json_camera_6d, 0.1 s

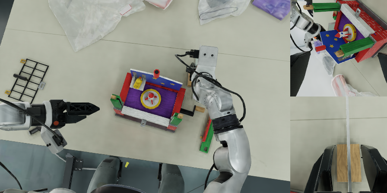R 168 -97 796, 7 -49 87, 99 12 -2, 30. L -140 41 622, 83 1 56, -54 28 79, 82. Camera 837, 0 -24 -97
{"right": {"position": [0.168, -0.097, 0.796], "rotation": [0.096, -0.861, -0.500, 0.993, 0.120, -0.016], "gripper": 0.030}, "left": {"position": [-0.140, 0.041, 0.622], "rotation": [0.148, 0.960, -0.236, -0.539, 0.279, 0.795], "gripper": 0.082}}

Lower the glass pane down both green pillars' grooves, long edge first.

{"right": {"position": [0.173, -0.106, 0.811], "rotation": [0.092, -0.856, -0.509, 0.992, 0.125, -0.030], "gripper": 0.030}, "left": {"position": [-0.140, 0.041, 0.622], "rotation": [0.149, 0.960, -0.235, -0.541, 0.278, 0.794], "gripper": 0.083}}
